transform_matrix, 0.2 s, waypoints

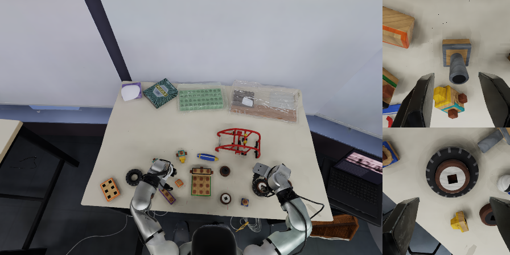R 293 -271 102, 1 1 -100, 83 -56 0, 71. L 350 177 51, 24 -10 -96, 40 92 0, 43. Camera 71 60 1021, 48 2 -88, 4 -100 0
right matrix: 0.564 0.826 0.006 0.293 0.826 -0.564 0.011 -0.271 0.013 -0.001 -1.000 0.102; gripper: 0.071
left matrix: -0.884 0.399 0.243 0.350 0.386 0.917 -0.101 0.177 -0.263 0.005 -0.965 0.051; gripper: 0.043

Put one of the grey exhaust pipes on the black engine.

right matrix: 0.564 0.826 0.005 0.293 0.826 -0.564 0.011 -0.271 0.012 -0.002 -1.000 0.102
left matrix: -0.887 0.395 0.240 0.350 0.383 0.919 -0.096 0.178 -0.258 0.007 -0.966 0.039; gripper: 0.042
